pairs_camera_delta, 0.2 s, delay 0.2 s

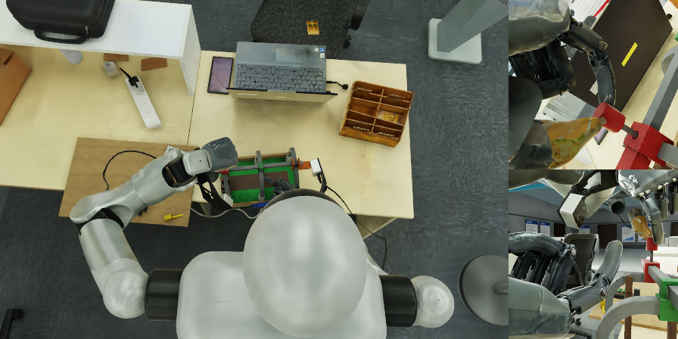R 57 31 1144, -73 -54 -41, -46 -6 89, 55, tips 24 100 131, 18 160 138, 2 107 74, -19 110 78, -39 109 74. L -91 -12 1184, -21 0 98, -85 49 -19, 14, tips 56 -118 110, 56 -140 128, 28 -105 67, 7 -114 72, -12 -119 68. Camera 1323, 0 -33 -94

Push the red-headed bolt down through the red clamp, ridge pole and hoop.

R: position x=+0 y=+0 z=+0 grip=+5 thumb thumb_x=+0 thumb_y=+0 thumb_z=+0 index index_x=+0 index_y=-1 index_z=+0 | L: position x=-1 y=+3 z=+9 rotation rx=-0.1 ry=-0.2 rz=-0.1 grip=-14 thumb thumb_x=+0 thumb_y=+0 thumb_z=+0 index index_x=+0 index_y=+0 index_z=+0
